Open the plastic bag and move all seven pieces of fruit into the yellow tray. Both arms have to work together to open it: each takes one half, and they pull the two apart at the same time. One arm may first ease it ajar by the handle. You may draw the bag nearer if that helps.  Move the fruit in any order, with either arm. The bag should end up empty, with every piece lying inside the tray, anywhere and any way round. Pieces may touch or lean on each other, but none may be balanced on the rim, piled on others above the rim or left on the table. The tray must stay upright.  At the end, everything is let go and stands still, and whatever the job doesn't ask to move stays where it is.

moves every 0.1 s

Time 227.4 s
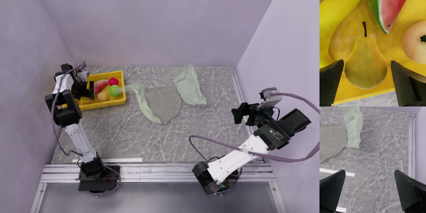C560 R588659340482531593598499520084 L387729394510594533599491495082

L505429490
L513426479501500500500
L519426471
L527432461501500500500
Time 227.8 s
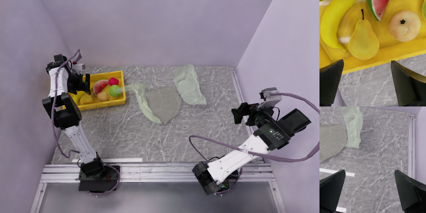C560 R588659340482531593598499520084 L388710390510594534600491496082

L532435459
L529447464502501501500
L528459469501502501500
L520480479
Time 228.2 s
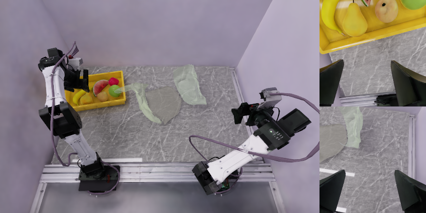C560 R588659340482531593598499520084 L395692381508591540600493495082

L512495487497501500500
L507503493496500500500
L505505495497500500500
L504503496
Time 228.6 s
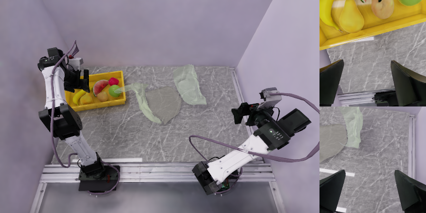C560 R588659340482531593598499520084 L397691380509592539600492496082

L504503497
L503502498
L502500498
L501500498
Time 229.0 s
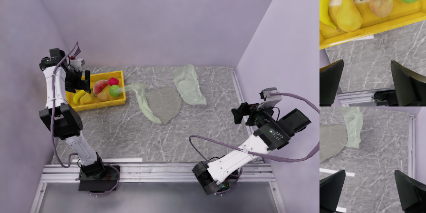C560 R588659340482531593598499520084 L398692379509592537600492495082

L499499499
L499498499
L500498499
L500498500
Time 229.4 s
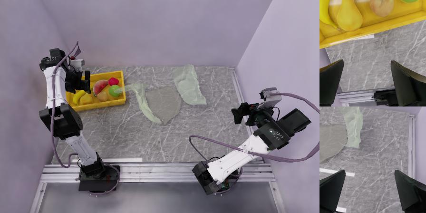C560 R588659340482531593598499520084 L398692379509593537600493495082

L500498500
L500498500
hold
hold
hold
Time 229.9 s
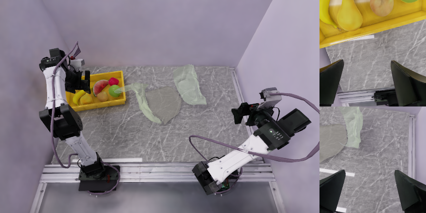C560 R588659340482531593598499520084 L398692379508593537600493495082

hold
hold
hold
hold
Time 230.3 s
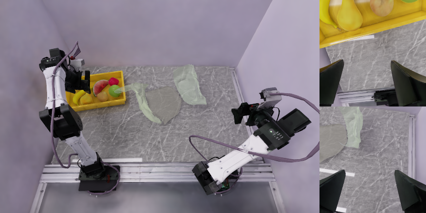C560 R588659340482531593598499520084 L398692379508592537600493495082

hold
hold
hold
hold
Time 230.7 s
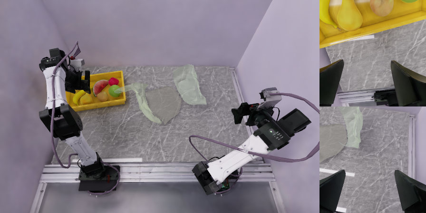C560 R588659340482531593598499520084 L398692379508592537600493495082

hold
hold
hold
hold
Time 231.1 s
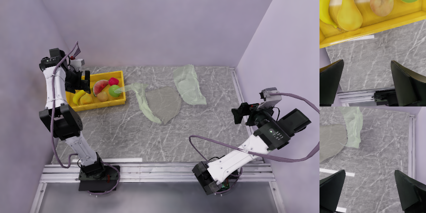C560 R588659340482531593598499520084 L398692379508592537600493495082

done
